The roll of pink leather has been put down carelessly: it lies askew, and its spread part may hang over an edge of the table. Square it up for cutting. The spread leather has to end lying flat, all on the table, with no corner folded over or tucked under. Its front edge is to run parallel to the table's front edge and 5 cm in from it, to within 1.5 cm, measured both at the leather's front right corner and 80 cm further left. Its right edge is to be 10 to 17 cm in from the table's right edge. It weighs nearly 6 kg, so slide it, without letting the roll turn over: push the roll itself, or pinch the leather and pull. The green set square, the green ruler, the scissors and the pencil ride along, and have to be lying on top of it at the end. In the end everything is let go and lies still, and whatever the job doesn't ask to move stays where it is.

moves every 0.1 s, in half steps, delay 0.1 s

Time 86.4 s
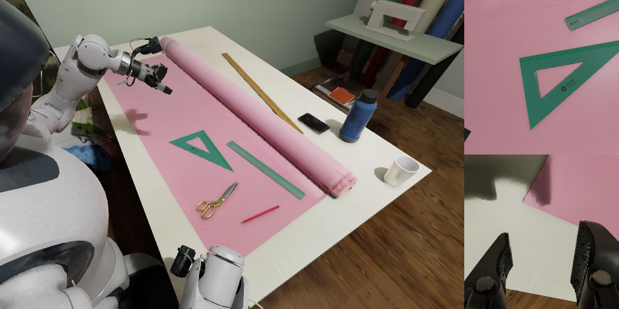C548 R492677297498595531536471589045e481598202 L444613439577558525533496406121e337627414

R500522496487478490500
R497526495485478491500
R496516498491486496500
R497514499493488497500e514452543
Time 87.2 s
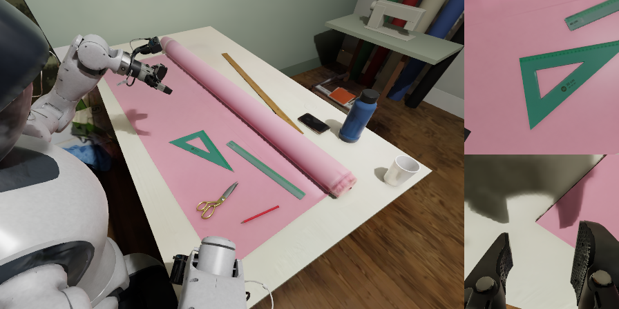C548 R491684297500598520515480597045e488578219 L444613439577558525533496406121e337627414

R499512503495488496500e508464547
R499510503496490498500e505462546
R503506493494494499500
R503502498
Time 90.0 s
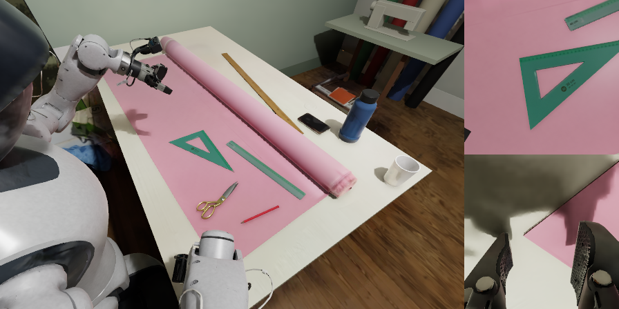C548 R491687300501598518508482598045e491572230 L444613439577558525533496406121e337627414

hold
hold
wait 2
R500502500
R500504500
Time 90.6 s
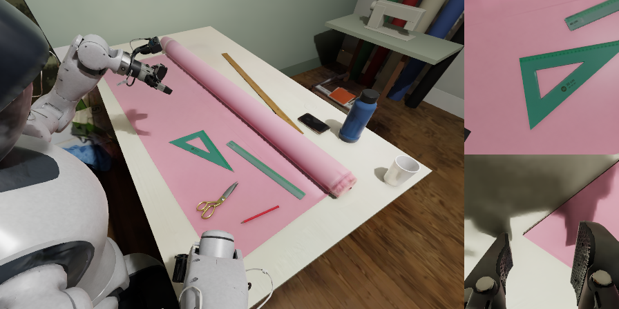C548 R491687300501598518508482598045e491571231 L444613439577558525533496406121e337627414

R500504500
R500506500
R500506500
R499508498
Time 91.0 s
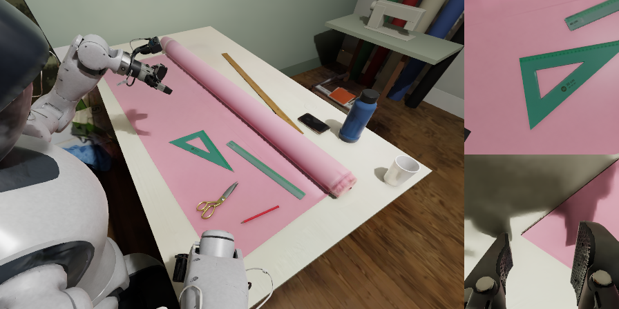C548 R491688301501598518508482598045e491571231 L444613439577558525533496406121e337627414

R498508497
R500510496
R500510496
R498510497
R498510497
R500510496
R500500500
R500500500
R499490498
R500490500
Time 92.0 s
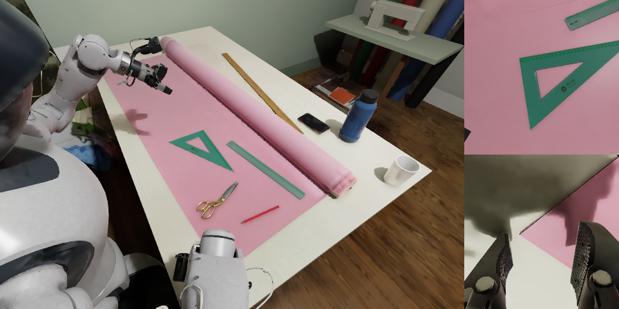C548 R492687301501598518508482598045e491571232 L444613439577558525533496406121e337627414

R501494502
hold
hold
R497506502490500499500
R495512503479500501500
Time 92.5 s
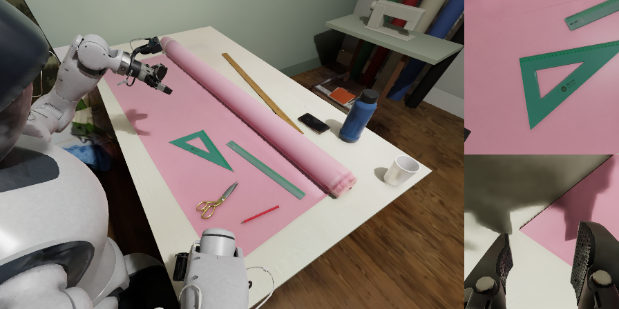C548 R492686301501598518508482598045e491571231 L444613439577558525533496406121e337627414

R495512508484498501500
R500508507494498499500e502488538
R500504507e499488524
R501502506
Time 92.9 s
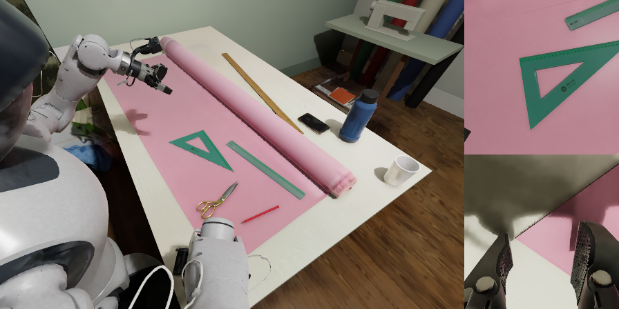C548 R491688302501600509508491599045e493569241 L444613439577558525533496406121e337627414

R501502506
R500502507
R501500509
R501498509
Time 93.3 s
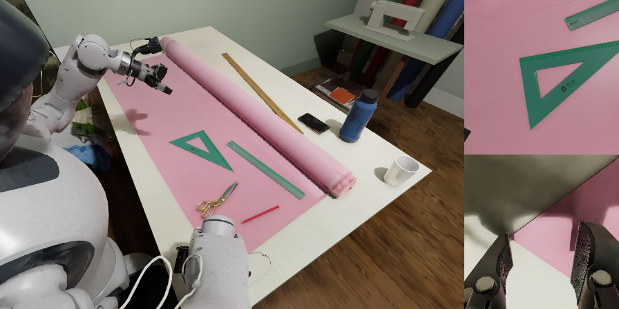C548 R491688303501600509508491599045e493568243 L444613439577558525533496406121e337627414

R499494506510498501500e493492485
R500488504521498499500e489498455
R499482503529500498500
R499478503534502498500
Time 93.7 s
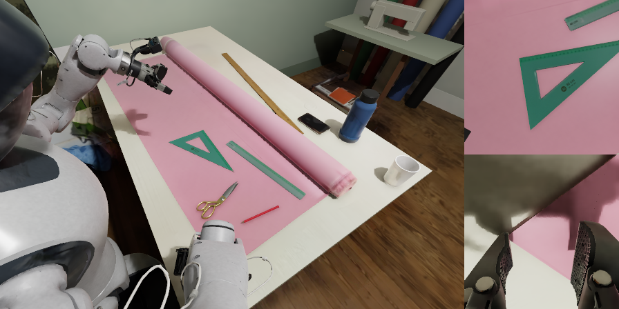C548 R491687303501599517507483598045e491568238 L444613439577558525533496406121e337627414

R498478501537502499500
R497480499537502499500
R496488498522504501500
R497496499508502502500
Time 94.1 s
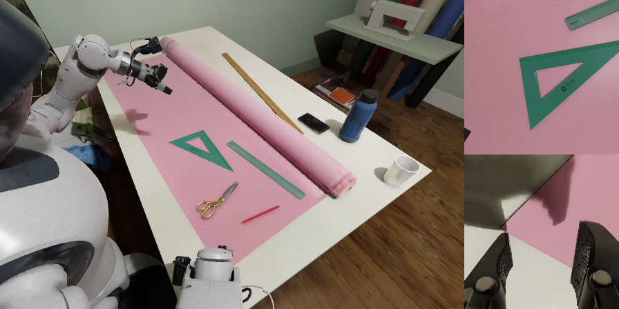C548 R492684303503592539507461592045e487572221 L444613439577558525533496406121e337627414

hold
hold
hold
hold
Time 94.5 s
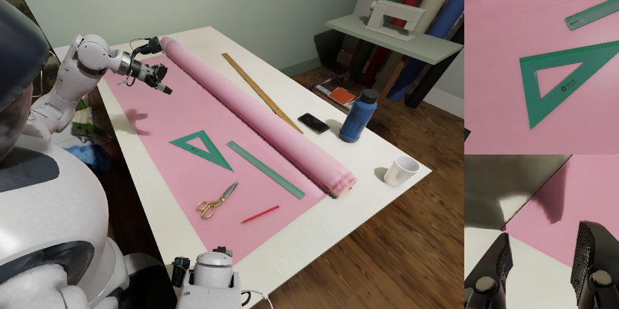C548 R491683303502591541507459591045e486572220 L444613439577558525533496406121e337627414

R500508493484500501500
R498514485468500501500
R498516489463498501500
R499518494463498501500
R500516500475498501500
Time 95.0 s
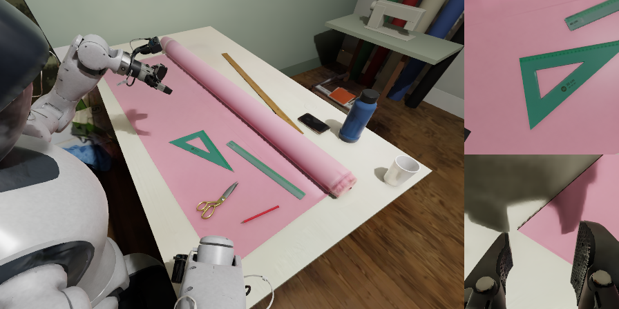C548 R491686301501598522509478597045e489569229 L444613439577558525533496406121e337627414

R498514504486496499500
R498510501493498500500
R498506501
R499502503
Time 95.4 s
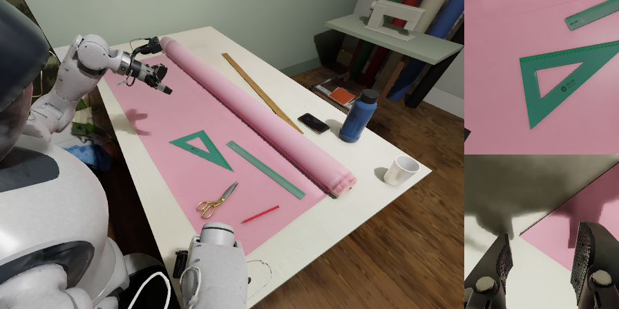C548 R491688301501599512508488599045e492568239 L444613439577558525533496406121e337627414

R499502506
R499502506
R499502506
R497502507
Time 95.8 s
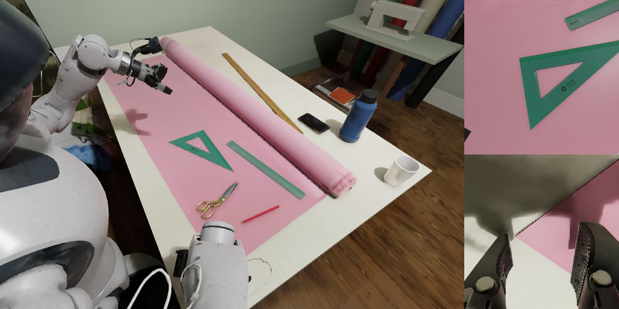C548 R491688302501599512508488599045e492568240 L444613439577558525533496406121e337627414

R498502508
R498500508
R499500506
R499500506
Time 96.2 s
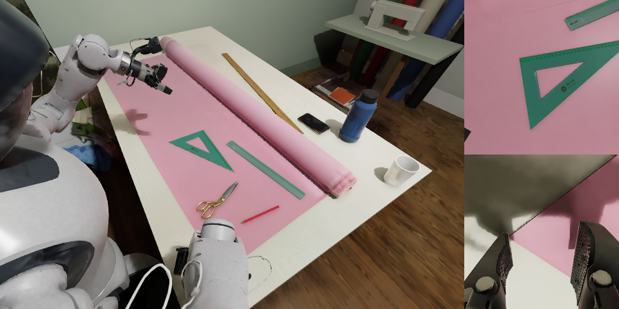C548 R491688303501599512508488599045e492568241 L444613439577558525533496406121e337627414

R500500507
R499500506
R499500506
R499500506
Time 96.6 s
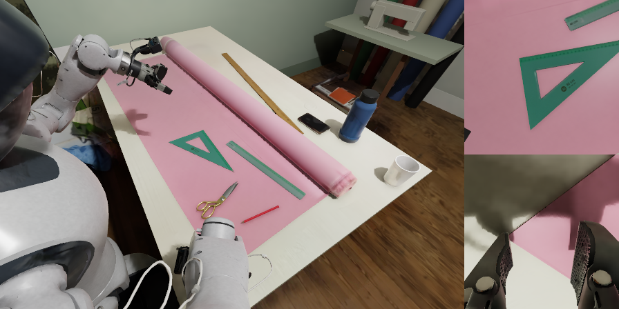C548 R491688303501599512508488599045e492568242 L444613439577558525533496406121e337627414

R499500506
R498500504
R498500504
R499500506
R499500506
R498500504
R498500504
R498500504
R499500506
R499500506
R499500506
R498498508
R498498508
R499498510
R499496510
R499496510
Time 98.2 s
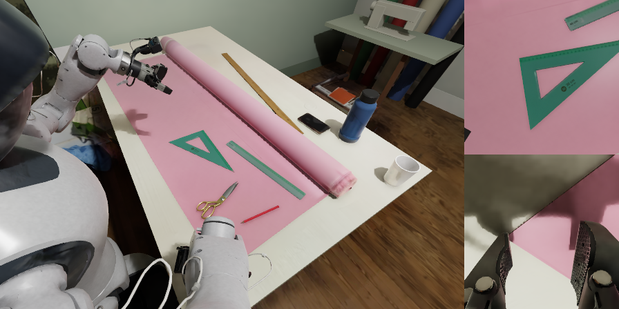C548 R491688304501599511508489599046e492568242 L444613439577558525533496406121e337627414

R499498510
R499498510
R498496508
R498496508
R498498508
R498498508
R498498508
R498496508
R498496508
R498498508
R498498508
R498494508507500500500
R498490508512500500500
R498484508521500499500
R498480508529500498500
R499478506535500500500
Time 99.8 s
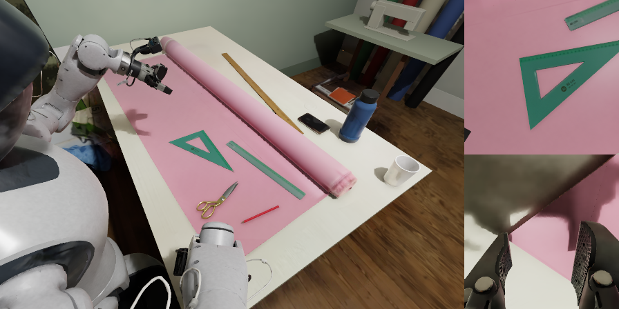C548 R491687304502598519507481598046e491569235 L444613439577558525533496406121e337627414

R498480504537502499500
R498482501537502499500
R496484498535502500500
R497486495531502500500
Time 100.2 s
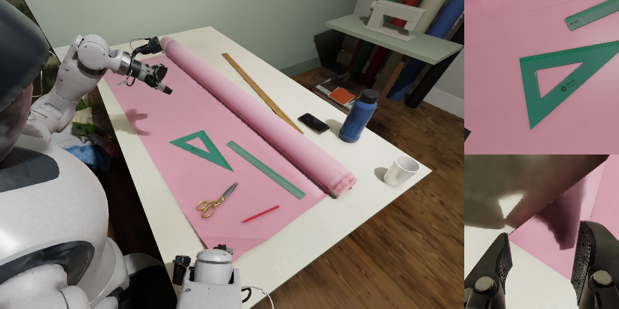C548 R492683305503590543506457590046e486574218 L444613439577558525533496406121e337627414

R497488495526502500500
R498496497514502501500
R498500497
hold
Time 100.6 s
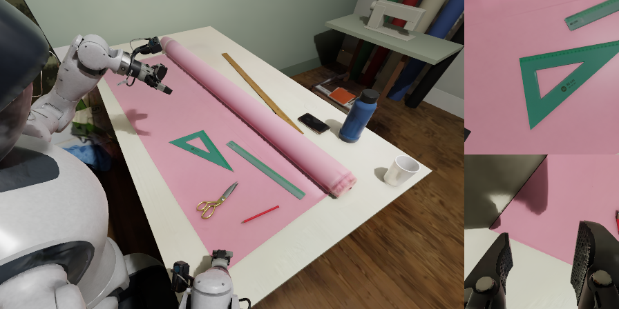C548 R492681304504583556506444583045e481577209 L444613439577558525533496406121e337627414

hold
R496502498
R496502498
hold
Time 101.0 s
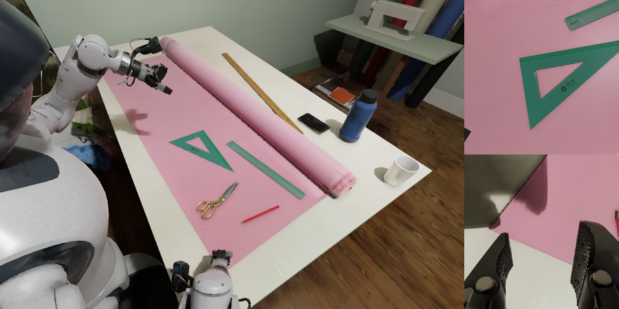C548 R491681304504583556507444582045e481577209 L444613439577558525533496406121e337627414

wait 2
R500506493487500501500
R500510488471500502500
R501512490466500502500
R500516493468498501500
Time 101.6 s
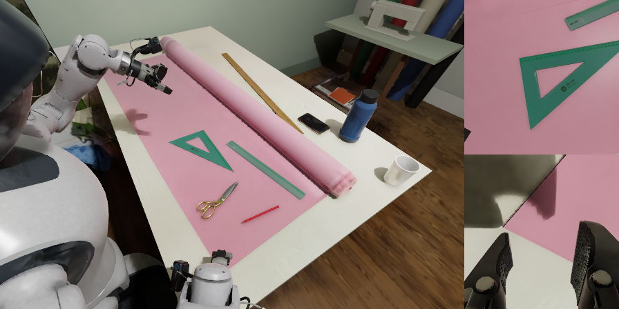C548 R491682302503589545508455589045e483576213 L444613439577558525533496406121e337627414

R501518497471498502500
R499516503472498501500
R500514504484498501500
R498514504
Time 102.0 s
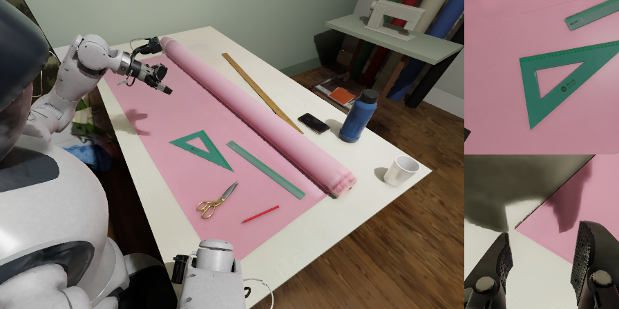C548 R491685301502596527509473596045e489573224 L444613439577558525533496406121e337627414

R499510503
R501506502
R503504505
R501502506
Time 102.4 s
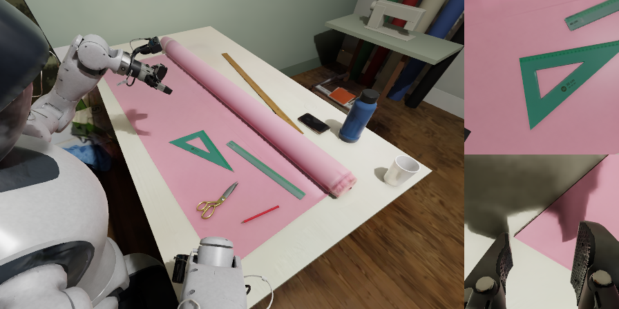C548 R491687302501597526508474596045e490573227 L444613439577558525533496406121e337627414

R501500509
R501500509
R501500509
R501500509
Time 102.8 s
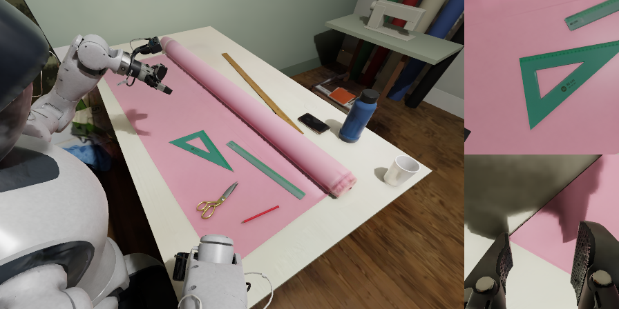C548 R491687303501597526508474596045e491573229 L444613439577558525533496406121e337627414

R501498509
R502496511
R502494511
R502492511
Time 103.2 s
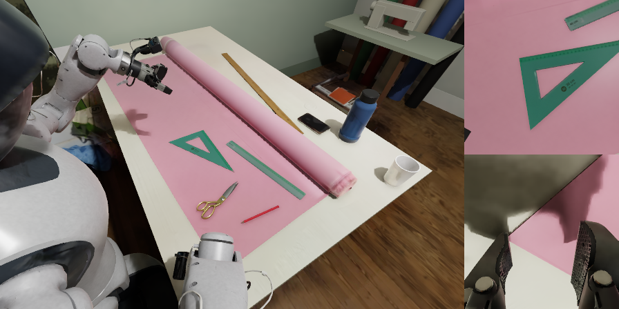C548 R491687303501597524508476597046e491572230 L444613439577558525533496406121e337627414

R502490511
R502488511
R502486511
R502484511
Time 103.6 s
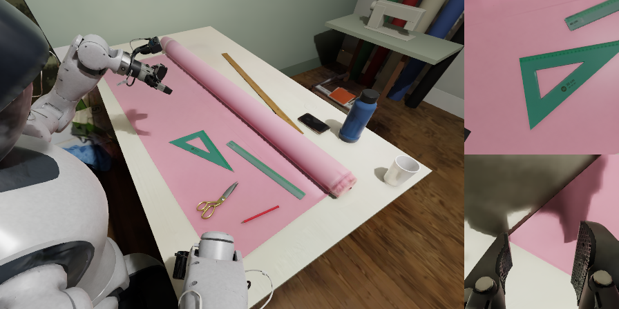C548 R491686303501597524509476597046e491572230 L444613439577558525533496406121e337627414

R503484512
R503486512
R503488512
R502490511
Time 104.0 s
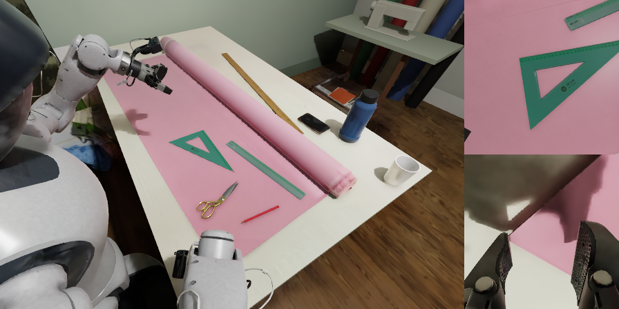C548 R491685303501597524509476597046e491571229 L444613439577558525533496406121e337627414

R502492511
R502494511
R502494511
R502494511
R502494511
R502494511
R502494511
R502494511
R502494511
R502494511
R502494511
R502494511509498499500
R502492511515498498500
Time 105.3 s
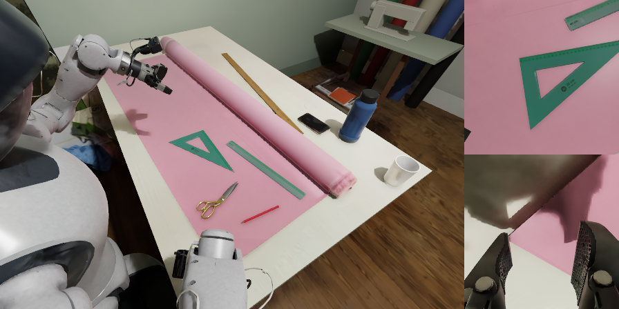C548 R491685304501597524508476597046e490571228 L444613439577558525533496406121e337627414

R501490509518500498500
R499492503516502499500
R499494503514502501500
R498494501514500501500
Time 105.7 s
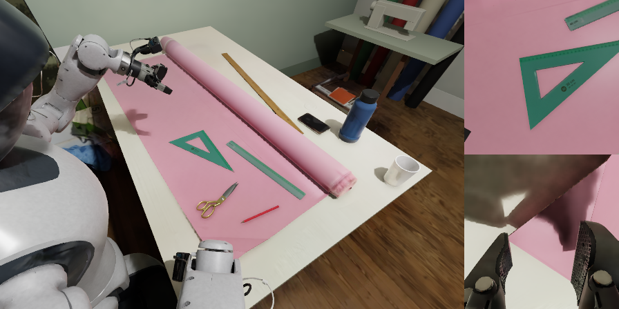C548 R492683305502594534507465594046e488574222 L444613439577558525533496406121e337627414

R497496499513500499500
R497496499514502501500
R497496499514502501500
R499496498516500499500
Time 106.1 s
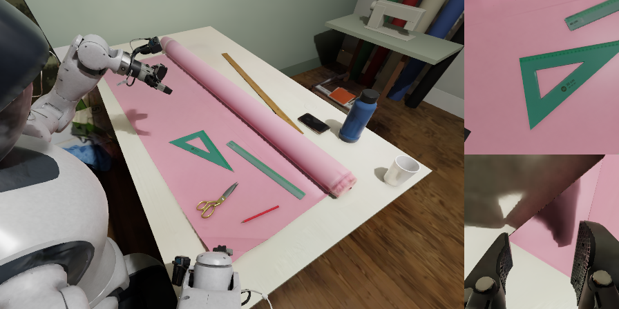C548 R491683304503590543507457590045e485577215 L444613439577558525533496406121e337627414

R499496498516500499500
R499494498514502501500
R498494501513500499500
R498496501513500499500
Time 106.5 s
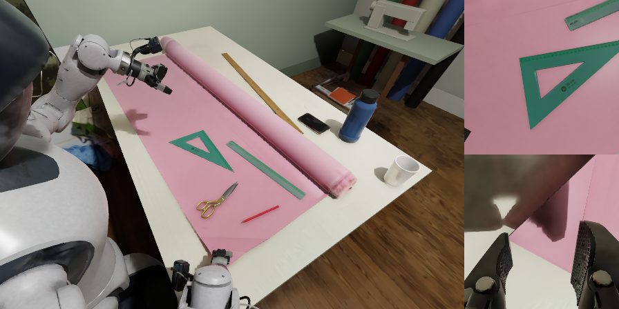C548 R491682304503586551507449585045e482580209 L444613439577558525533496406121e337627414

R499496498514500501500
R498496497514500501500
R500498496512500500500
R500498496512500500500
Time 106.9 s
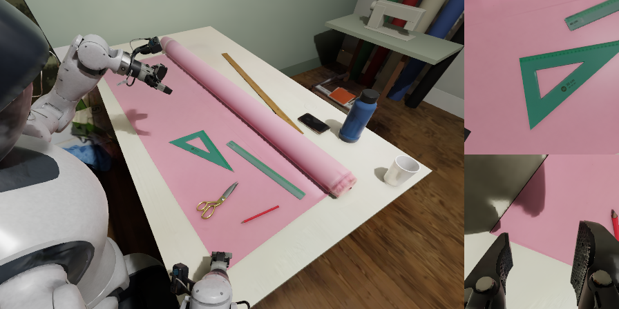C548 R491681304504579561506439579045e480580206 L444613439577558525533496406121e337627414

R500500496506502499500
R503502493
hold
hold
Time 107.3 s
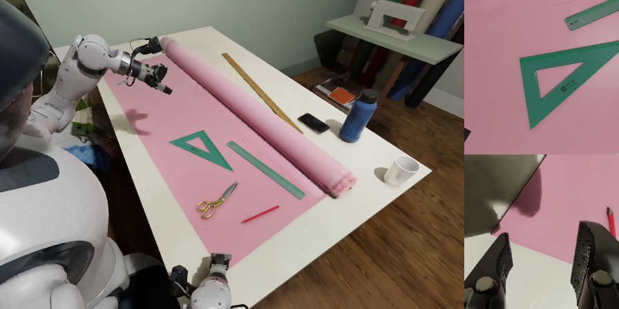C548 R491681304505577564506436576045e479579205 L444613439577558525533496406121e337627414

hold
R507500496511496503492 L508510471502508503491
R512500493522494505492 L516520446506514506491
R516506488513498502495 L514516454505512504493e476468503
R513506490508498502491 L514516454505512504488e469454507
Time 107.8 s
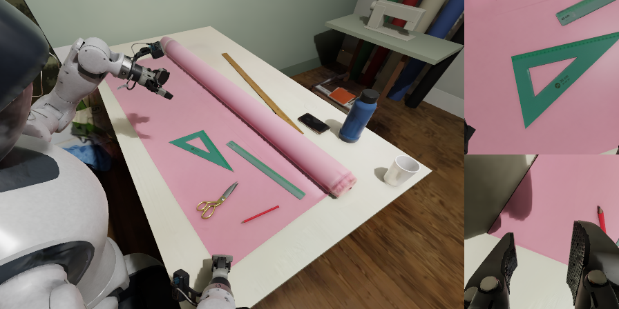C548 R492681303501571571505429571038e478579205 L446615433578559522528499404113e336627414

R510500496514496503492 L513526445506514510489
R514502492514498503495 L516530431506518510493
R510504494508500502500 L513516452506514506500
R509504495510498501500 L516516453505514504490e493464507
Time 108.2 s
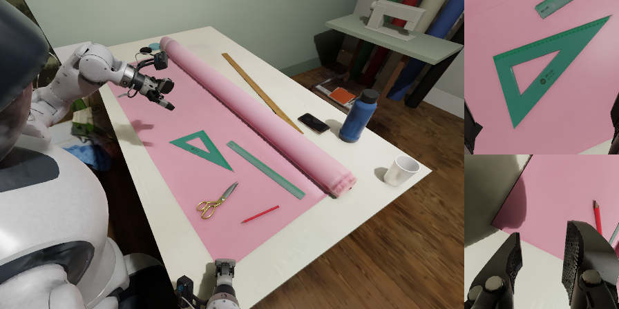C548 R494681302498565576505424565030e478581204 L448619423577562516518503402103e333620416

R507502496513498502500 L518520442506516506490e497460511
R509506492512498504500 L516528434508518509493
R506504494509498504500 L513518452506512506500
R507506496508498502500 L515518451505512504490
